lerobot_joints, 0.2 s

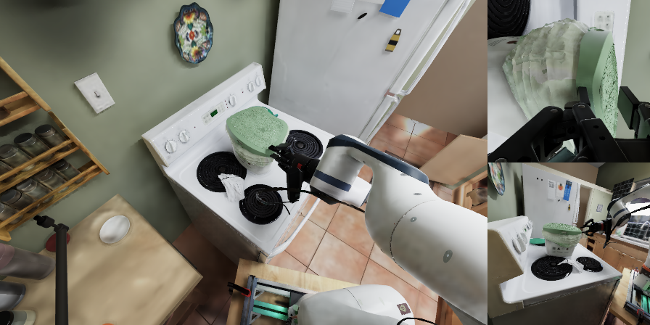R joints 19 -27 -3 -156 116 139 -46, 461 242 219, 54 80 -26, 15 21 97, 32. Camera -43 250 799, 59 12 -80, 21 -98 0
{"j1.pos": 19.4, "j2.pos": -26.9, "j3.pos": -3.1, "j4.pos": -156.2, "j5.pos": 115.7, "j6.pos": 139.4, "j7.pos": -46.2, "grip.pos": 37}

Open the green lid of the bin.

{"j1.pos": 20.2, "j2.pos": -28.2, "j3.pos": -5.4, "j4.pos": -153.7, "j5.pos": 107.7, "j6.pos": 137.7, "j7.pos": -29.5, "grip.pos": 37}
